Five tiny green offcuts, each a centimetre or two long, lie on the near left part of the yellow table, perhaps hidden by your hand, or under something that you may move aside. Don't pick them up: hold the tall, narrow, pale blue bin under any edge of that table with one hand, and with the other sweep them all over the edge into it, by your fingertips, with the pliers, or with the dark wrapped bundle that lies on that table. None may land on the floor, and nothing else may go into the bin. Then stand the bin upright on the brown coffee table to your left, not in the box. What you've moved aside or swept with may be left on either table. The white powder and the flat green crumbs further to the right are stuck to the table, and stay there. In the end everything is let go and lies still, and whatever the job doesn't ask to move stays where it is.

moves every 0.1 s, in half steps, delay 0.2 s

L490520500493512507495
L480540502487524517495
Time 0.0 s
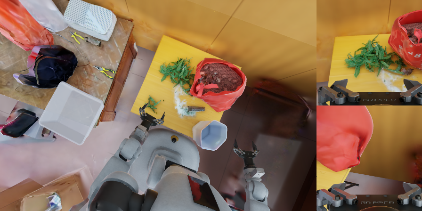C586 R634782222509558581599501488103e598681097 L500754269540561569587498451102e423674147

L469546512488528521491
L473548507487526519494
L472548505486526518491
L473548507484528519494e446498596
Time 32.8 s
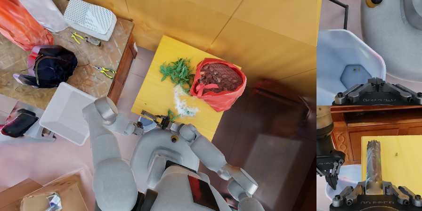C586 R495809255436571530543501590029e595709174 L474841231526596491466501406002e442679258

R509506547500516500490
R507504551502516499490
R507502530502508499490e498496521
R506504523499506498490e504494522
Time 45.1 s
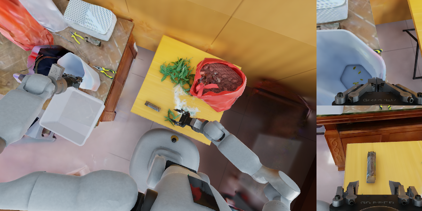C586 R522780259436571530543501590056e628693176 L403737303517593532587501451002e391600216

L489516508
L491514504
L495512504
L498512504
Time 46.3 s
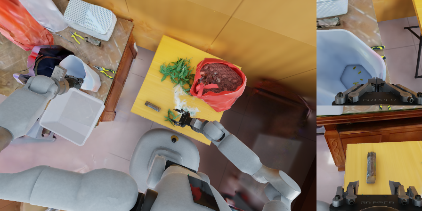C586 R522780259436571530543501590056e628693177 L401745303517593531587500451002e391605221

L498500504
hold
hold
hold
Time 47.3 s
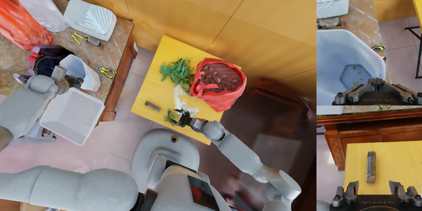C586 R522780259436571530543501590056e629692177 L400745304517593532587501451006e391605221

L500500500500500500512
hold
hold
hold
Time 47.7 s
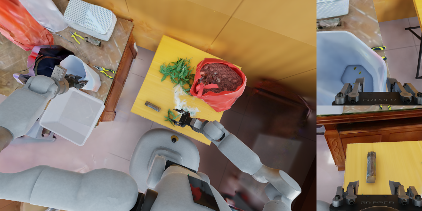C586 R522780259436571530543501590056e629692177 L400745304517593532587501451040e391605221

hold
L500460500
L500420500
L490402497
L488412487
L472418475
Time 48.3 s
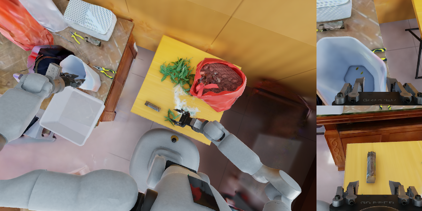C586 R522780259436571530543501590056e629692177 L399735304517593532588501452040e392599216

L463420472
L474454481
L495486496e507484500
L507502500e504494509
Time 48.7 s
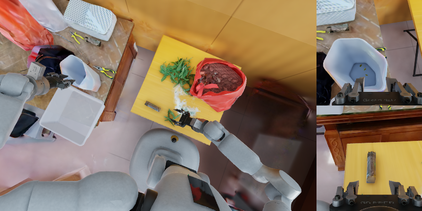C586 R522780259436571530543501590056e629692177 L393719299517593532588501452040e394589209

L503502498
hold
hold
hold
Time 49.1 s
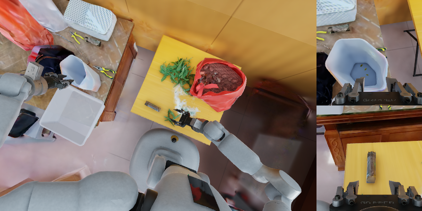C586 R522780259436571530543501590056e629692177 L393718299517593532587501451040e395587209

hold
hold
hold
hold
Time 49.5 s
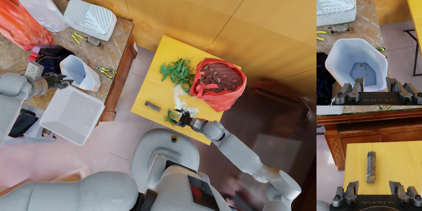C586 R522780259436571530543501590056e629692177 L393718299517593532587501451040e395587209

hold
hold
hold
hold
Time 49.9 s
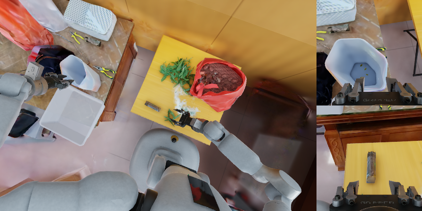C586 R522780259436571530543501590056e629692177 L393718299517593532587501451040e395587209

hold
hold
hold
hold
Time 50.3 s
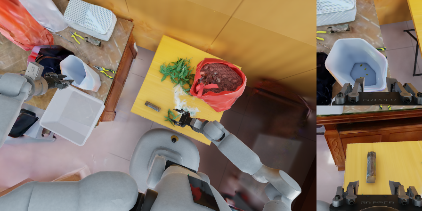C586 R522780259436571530543501590056e629692177 L393718299517593532587501451040e395587209

done
